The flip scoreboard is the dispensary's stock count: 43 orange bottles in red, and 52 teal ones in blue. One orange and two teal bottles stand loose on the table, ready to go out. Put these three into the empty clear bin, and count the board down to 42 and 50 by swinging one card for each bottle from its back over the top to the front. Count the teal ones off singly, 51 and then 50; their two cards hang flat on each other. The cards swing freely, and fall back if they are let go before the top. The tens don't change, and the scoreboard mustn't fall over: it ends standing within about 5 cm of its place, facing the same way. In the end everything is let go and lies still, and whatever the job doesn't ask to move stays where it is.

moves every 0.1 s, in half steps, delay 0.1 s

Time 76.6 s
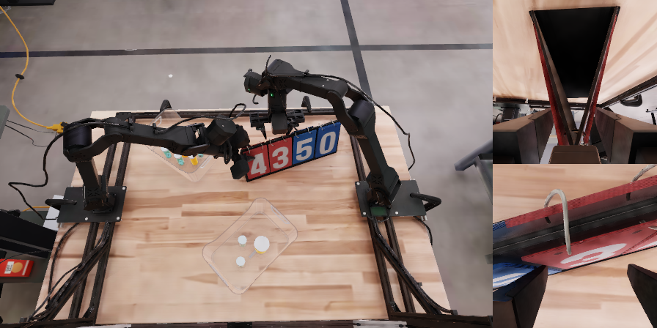C564 R523712377506596474400504494068 L501709361570568522471499596042

hold
hold
hold
R498500499
R498498499
R497496501501502503500
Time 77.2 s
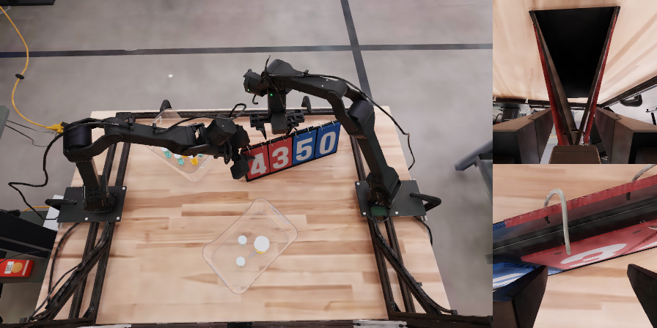C564 R523712377506596473400505494068 L501709361570568522471499596042

R498496504
R498494504499502506500
R496492504497502510500
R497492505495504511500
R497492505495504511500
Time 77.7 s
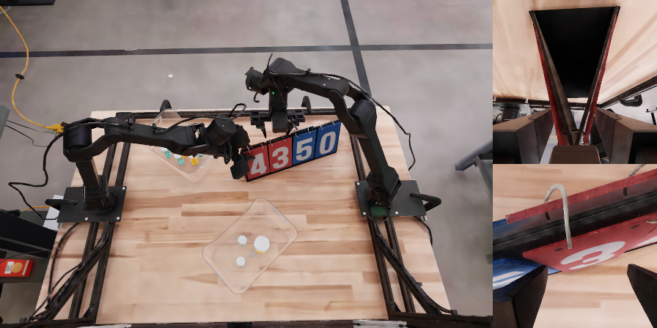C564 R523711378502596472400501496068 L501709361570568522471499596042

R497492505492504512500
R496490504493504514500
R496490504490504515500
R497492505489504517500
R498490504489504517500
